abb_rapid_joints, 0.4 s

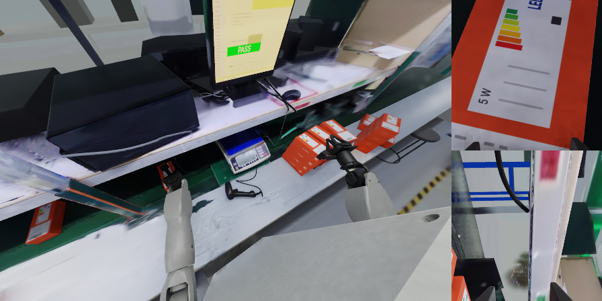R joints 36 -2 -52 123 58 16 8, 292 -625 326, 92 -40 3, -3 1 100, 30. L joints 6 3 -15 -83 27 34 -36, 655 161 42, 73 20 -66, 26 -97 -1, 49. Torso joints -217. Base. Head -29 54. Camera 181 23 791, 52 -29 -81, -49 -87 0
T_ROB_R: MoveAbsJ [35.7,-1.8,-51.6,123.2,58.4,16.1,7.6], vmax, fine, tool0;
T_ROB_R: g_MoveTo 29.8;
T_ROB_L: MoveAbsJ [5.9,3.1,-15.0,-83.4,26.5,33.5,-35.9], vmax, fine, tool0;
T_ROB_L: g_MoveTo 48.5;
Set_torso [-216.7];
Set_base [0.0,0.0,0.0];
Set_head [-28.8,54.1];

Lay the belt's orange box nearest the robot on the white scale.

T_ROB_R: MoveAbsJ [37.1,-0.3,-45.7,127.4,61.9,10.3,6.7], vmax, fine, tool0;
T_ROB_R: g_MoveTo 29.7;
T_ROB_L: MoveAbsJ [4.9,5.0,-16.4,-87.1,30.3,36.5,-36.6], vmax, fine, tool0;
T_ROB_L: g_MoveTo 49.8;
